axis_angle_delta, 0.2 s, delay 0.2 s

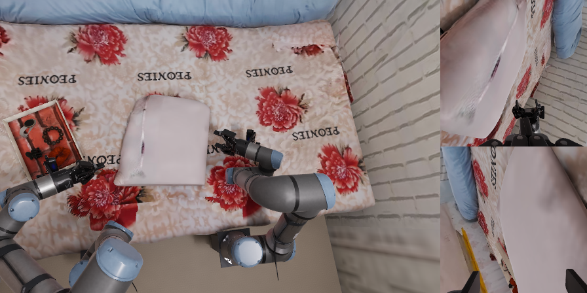R 508 -238 131, 49 79 -36, -43 -14 -89, 88. L 402 245 218, 38 -86 -34, 44 -15 88, 0. Camera 158 -12 1325, 25 -20 -95, -12 -98 17

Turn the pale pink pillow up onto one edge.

right position: 4.7 0.1 -6.4; rotation: -0.93 -0.21 0.32 18.1
left position: -4.5 6.1 -4.7; rotation: 0.70 -0.67 -0.25 11.6; gripper: 5.5
